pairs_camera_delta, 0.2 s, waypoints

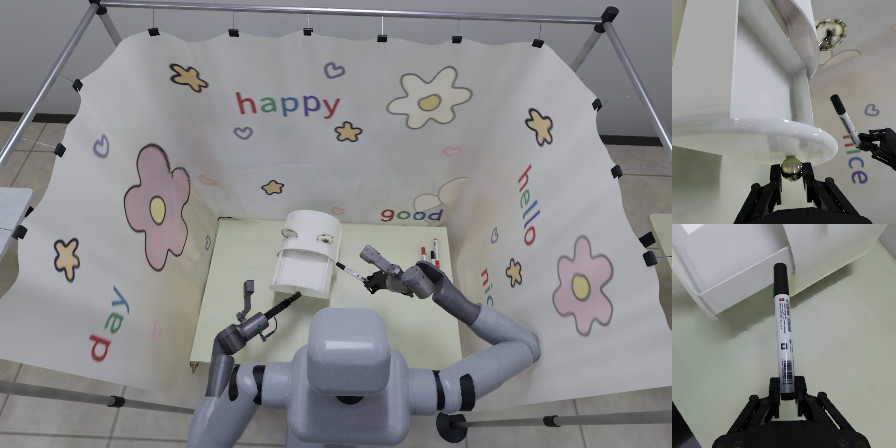R 106 191 1242, -47 12 87, 60 -69 41, 14. L -135 247 1274, 71 -42 57, 43 -38 -82, 21. Camera 1427, 1 -49 -87

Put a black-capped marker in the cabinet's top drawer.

R: position x=-63 y=-11 z=-12 rotation rx=+2.1 ry=-1.9 rz=-7.9 grip=-14 | L: grip=-7
